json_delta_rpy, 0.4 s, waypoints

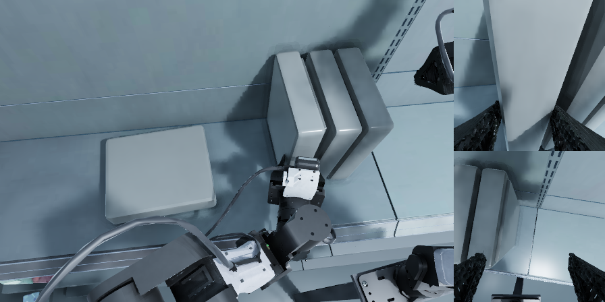R 280 -358 313, 48 1 -88, 0 -100 -1, 94. L 270 -148 110, 90 -42 -14, -41 -91 10, 54. Camera 43 60 677, 45 -11 -89, -24 -97 0

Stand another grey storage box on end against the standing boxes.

{"right": {"position": {"x": -0.1, "y": 0.1, "z": 0.1}}, "left": {"position": {"x": 0.1, "y": -0.1, "z": -0.2}, "rotation": {"roll": -0.1, "pitch": -0.1, "yaw": 0.0}, "grip": 0.27}}
